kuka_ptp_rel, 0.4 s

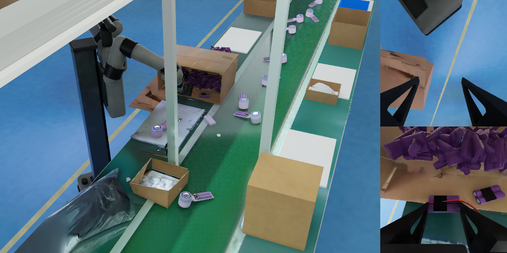R joints -65 29 -99 -90 75 3 12, 479 23 37, 46 55 -70, 76 -65 0, 66. L joints -40 114 -96 -116 -53 -12 -16, 111 421 7, 0 1 -100, -82 57 0, 89. Torso joints 566. Base. Camera -431 -2119 1449, 33 74 -58, 92 -40 0

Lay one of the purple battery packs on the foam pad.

R: PTP_REL {A1 -0.24, A2 0.00, A3 -0.17, A4 0.17, A5 0.46, A6 -0.26, A7 0.00}
R: GRIP(55.9)
